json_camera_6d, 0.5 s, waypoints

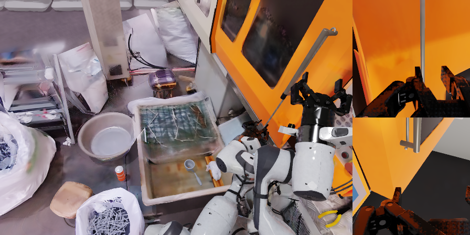R 426 -120 586, 29 -92 28, -96 -25 15, 87. L 433 34 999, 72 -48 50, -69 -60 42, 33. Camera 1748, 6 -68 -73
{"right": {"position": [0.426, -0.120, 0.586], "rotation": [0.067, 0.309, 0.949, -0.956, -0.253, 0.150], "gripper": 0.087}, "left": {"position": [0.433, 0.034, 0.999], "rotation": [-0.098, 0.644, 0.759, -0.686, -0.596, 0.417], "gripper": 0.033}}

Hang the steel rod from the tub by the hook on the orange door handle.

{"right": {"position": [0.426, -0.120, 0.585], "rotation": [0.069, 0.309, 0.949, -0.956, -0.253, 0.151], "gripper": 0.087}, "left": {"position": [0.398, 0.039, 0.992], "rotation": [-0.094, 0.640, 0.763, -0.675, -0.604, 0.424], "gripper": 0.033}}
